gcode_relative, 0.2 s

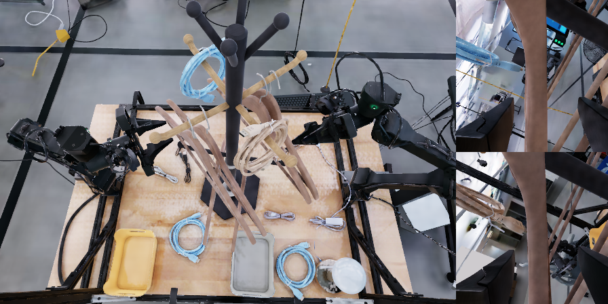R -1 -161 433, -43 90 1, 42 22 -88, 46. L 17 171 430, 42 -91 2, -43 -22 -88, 45. Camera -308 11 1026, 42 1 -91, 2 -100 0

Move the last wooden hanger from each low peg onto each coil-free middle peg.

T1 G91 G1 X0.3 Y-6.6 Z-10.2 A0.5 B0.1 C-3.1 S46.5
T2 G91 G1 X-0.7 Y6.1 Z-10.9 A-0.6 B-0.1 C-2.7 S46.3
